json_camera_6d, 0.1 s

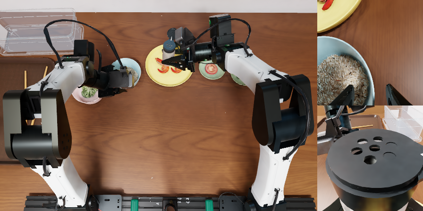R 23 -158 733, -97 6 25, 4 -93 36, 37. L -125 -68 813, 57 10 82, 3 99 -14, 32. Camera 790, 0 -34 -94
{"right": {"position": [0.023, -0.158, 0.733], "rotation": [-0.257, -0.353, -0.900, 0.035, -0.934, 0.356], "gripper": 0.037}, "left": {"position": [-0.125, -0.068, 0.813], "rotation": [0.825, -0.102, -0.557, 0.026, 0.989, -0.143], "gripper": 0.032}}

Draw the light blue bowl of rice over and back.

{"right": {"position": [0.023, -0.158, 0.733], "rotation": [-0.257, -0.353, -0.900, 0.035, -0.934, 0.356], "gripper": 0.000}, "left": {"position": [-0.125, -0.066, 0.810], "rotation": [0.825, -0.090, -0.558, 0.017, 0.991, -0.134], "gripper": 0.026}}
